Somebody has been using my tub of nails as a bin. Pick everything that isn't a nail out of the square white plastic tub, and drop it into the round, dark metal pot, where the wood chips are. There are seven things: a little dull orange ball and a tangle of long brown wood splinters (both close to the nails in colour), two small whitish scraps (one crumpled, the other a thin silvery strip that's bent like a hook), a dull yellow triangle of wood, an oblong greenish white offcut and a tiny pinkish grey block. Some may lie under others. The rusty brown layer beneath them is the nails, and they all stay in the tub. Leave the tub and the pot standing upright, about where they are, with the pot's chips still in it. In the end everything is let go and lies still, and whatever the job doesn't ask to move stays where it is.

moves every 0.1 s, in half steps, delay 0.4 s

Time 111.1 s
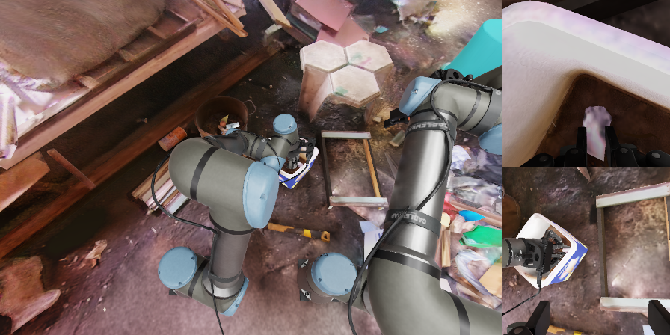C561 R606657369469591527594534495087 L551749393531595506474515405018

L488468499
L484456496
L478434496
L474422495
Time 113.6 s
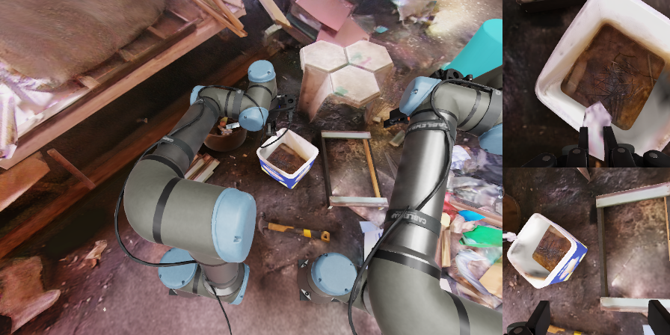C561 R606657369469591527594534495087 L520706405521598504492506401016

L383524585495472514490
L396556576495476512490
L407582567495476512490
L435608548497478510490
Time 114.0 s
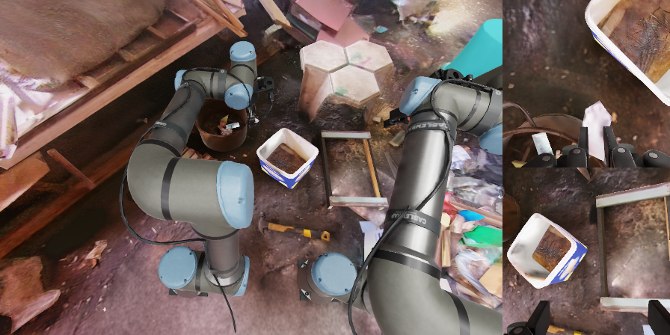C561 R606657369469591527594534495087 L498706421512599503510502400016

L454614534497482510490
L478604516497490506490
L485590509
L494560503500500500524
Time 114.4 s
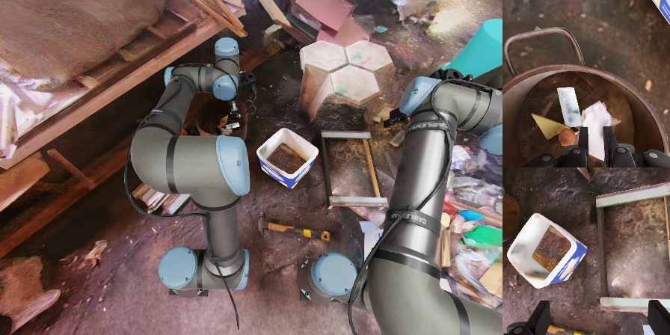C561 R606657369469591527594534495087 L480716434504600501525500403016

L494544501500500500524
L498520500500500500524
L498512500500500500516
L500504500
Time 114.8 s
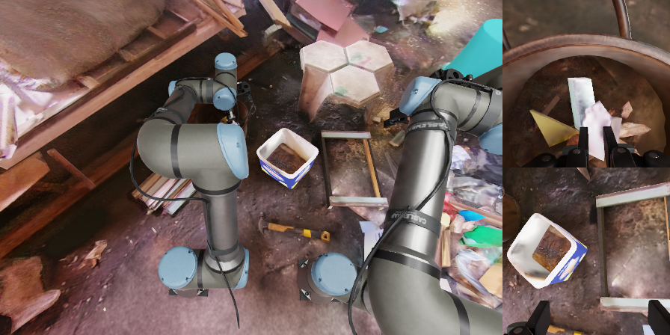C561 R606657369469591527594534495087 L475733438500600500531500405016

L500504498
L500504498
L500504498
hold
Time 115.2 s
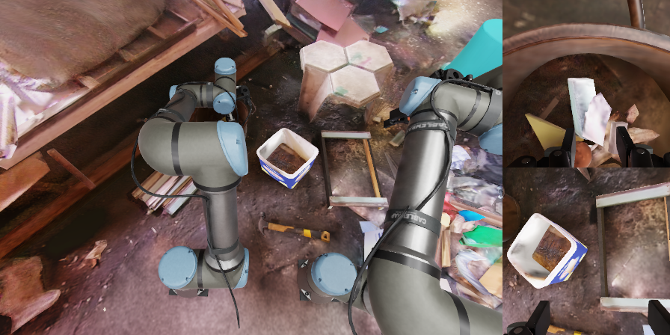C561 R606657369469591527594534495087 L475737438500600501531501405040

hold
L500490500
L500478500
L500448500
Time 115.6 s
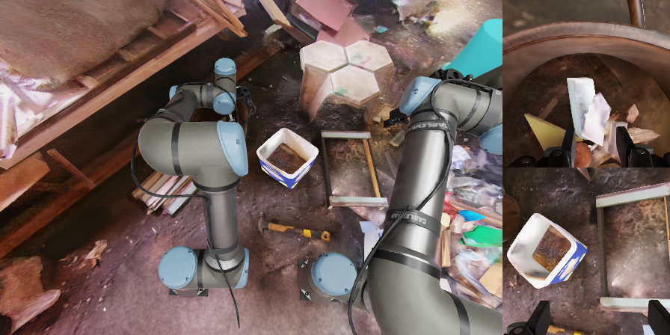C561 R606657369469591527594534495087 L475737438500600501531500405040

L500422500
L498392498500500500508
L497378494500500500508
L490370483500500500518
L483374470500500500511
L478390462502500500519
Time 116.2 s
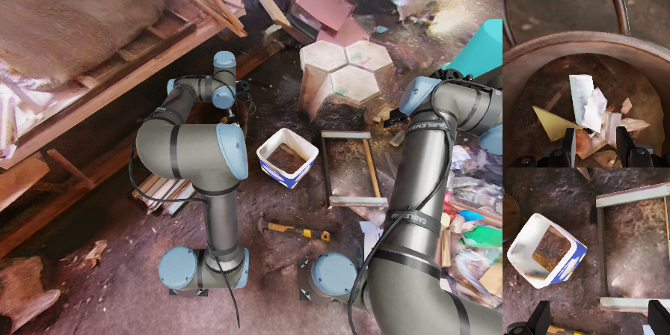C561 R606657369469591527594534495087 L475728437500600500531500405040

L476404459502500500510
L478430462502500500519
L480444464500500500510
L486464475500500500519
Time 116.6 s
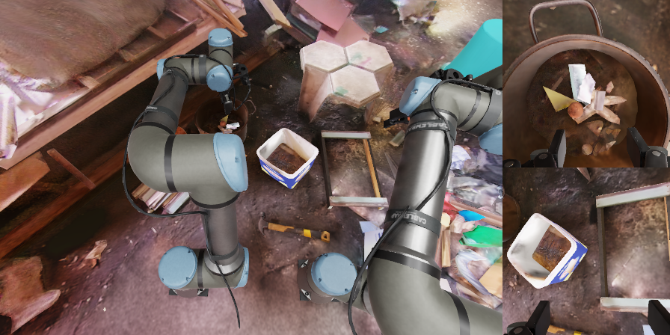C561 R606657369469591527594534495087 L473706434500600500531500405058

L490476479500500500510
L495488489500500500510
L497492494
hold
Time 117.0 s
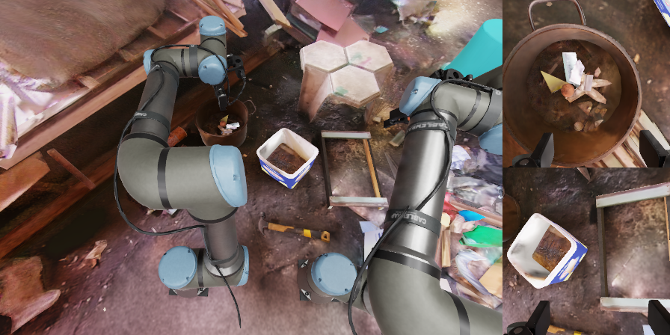C561 R606657369469591527594534495087 L469694427500600500531500405077

hold
hold
hold
hold
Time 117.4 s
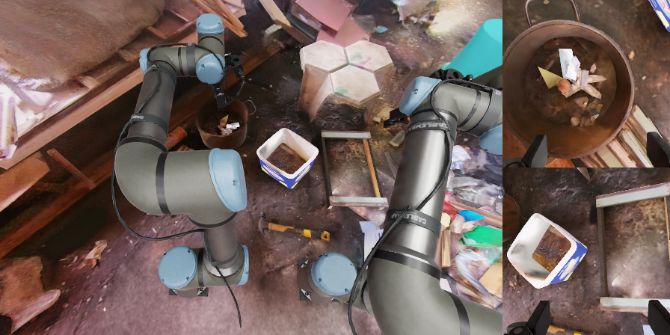C561 R606657369469591527594534495087 L468692425500600500531500405087

hold
hold
hold
hold
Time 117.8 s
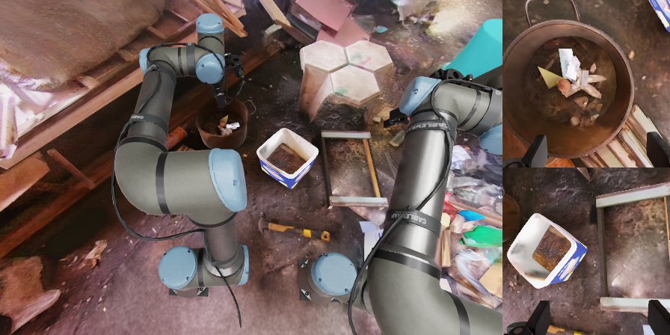C561 R606657369469591527594534495087 L468691425500600500531500405087

hold
hold
hold
hold
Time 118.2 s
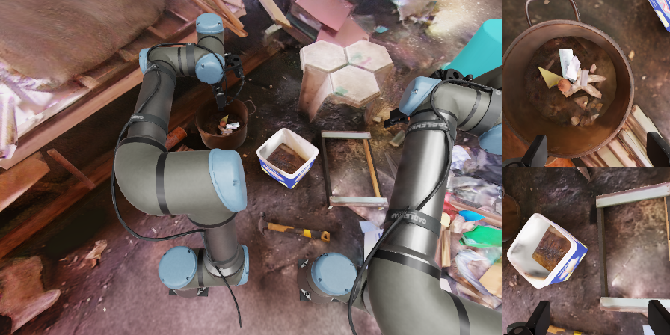C561 R606657369469591527594534495087 L468691425500600500531500405087

done
